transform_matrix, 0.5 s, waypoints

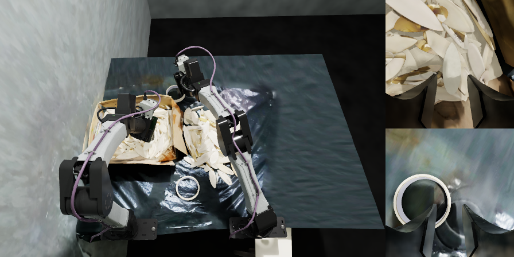R 616 36 49, 68 40 -62, 50 -86 -1, 36. L 349 179 82, 40 -30 -87, -47 -88 9, 43. Camera -48 -10 918, 45 1 -89, -1 -100 -1
right matrix: 0.536 0.502 0.679 0.616 0.303 -0.865 0.401 0.036 0.788 -0.009 -0.615 0.049; gripper: 0.036
left matrix: 0.789 -0.470 0.396 0.349 -0.371 -0.878 -0.303 0.179 0.490 0.092 -0.867 0.082; gripper: 0.043

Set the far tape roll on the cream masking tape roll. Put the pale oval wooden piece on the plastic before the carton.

right matrix: 0.534 0.481 0.695 0.622 0.287 -0.877 0.386 0.041 0.795 -0.006 -0.607 0.033
left matrix: 0.784 -0.463 0.412 0.352 -0.364 -0.882 -0.298 0.175 0.502 0.083 -0.861 0.059; gripper: 0.042
